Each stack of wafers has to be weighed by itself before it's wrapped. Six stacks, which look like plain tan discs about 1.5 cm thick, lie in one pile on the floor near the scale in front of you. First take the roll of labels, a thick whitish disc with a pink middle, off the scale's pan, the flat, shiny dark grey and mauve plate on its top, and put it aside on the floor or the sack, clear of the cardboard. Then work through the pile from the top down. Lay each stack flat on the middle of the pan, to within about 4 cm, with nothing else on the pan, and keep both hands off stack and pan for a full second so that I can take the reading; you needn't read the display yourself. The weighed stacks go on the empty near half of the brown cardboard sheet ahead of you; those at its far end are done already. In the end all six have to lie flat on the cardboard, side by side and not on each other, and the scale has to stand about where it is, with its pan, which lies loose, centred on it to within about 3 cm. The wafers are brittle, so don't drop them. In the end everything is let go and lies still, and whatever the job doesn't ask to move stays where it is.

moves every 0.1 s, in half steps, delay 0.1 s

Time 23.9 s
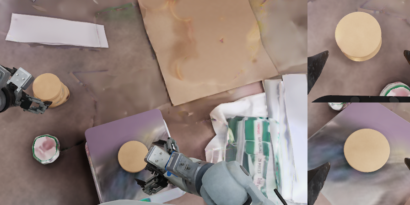C573 R491757292442577529545500589102e587693197 L415769342528588537582498443101e367641253

hold
L497500504
L495498511
L494498515
L494498515
L495500511
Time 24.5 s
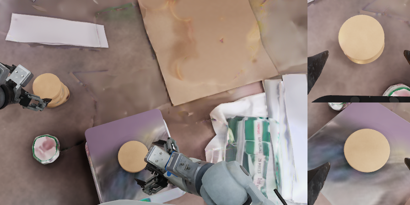C573 R491757292442577529545501589102e587693197 L414768344528588538582498443101e367641253

L497500506
hold
hold
hold
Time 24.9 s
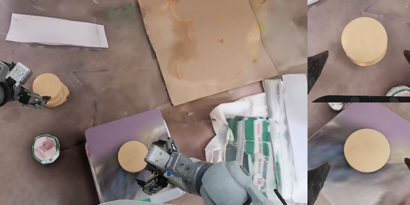C573 R491757292442577529545501589102e587694197 L414768346528588538582498443101e368642254

R493512507 L502516504
R485524512 L507530511
R484530514 L512534513
R483530512 L508534513
R483526512e464512498 L505530511
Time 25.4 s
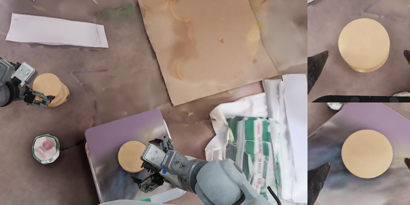C573 R488762293442576529545501589102e584695199 L416773348528588538582498443101e370646256

R485522510e461512497 L503526510
R487518506 L503522508
R493518505 L503520508
R493514507 L503516506
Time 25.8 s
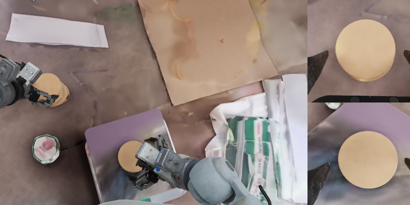C573 R485766295442577528545501589102e578697199 L417779350528588537582498443101e373651258

R493510507 L500512504
R497506504500500500495 L500508500
R498504502500500500495e487502494 L500506498
R500500502500500500468e487502492 L500502498500502500467
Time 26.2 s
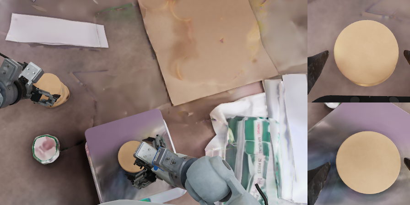C573 R484768296442577528545501589099e577698200 L417780351528588538582498443101e374652259

R500498500500500502470 L500500498500502500467
R500500500500500500479 L500502500500500500476
R500502500500500500486 L500502498500500500486
R500486500500500500486 L500486498500500500485
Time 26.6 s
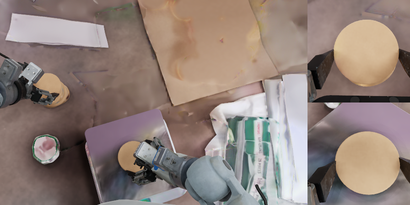C573 R484768296442576528545501589083e575698199 L417780351528588537582498442084e374652259

R500470500500500500486 L500472498500500500485
R498454502 L498456502
R498448502e493500491 L500448504
R498464502e489500489 L502464504
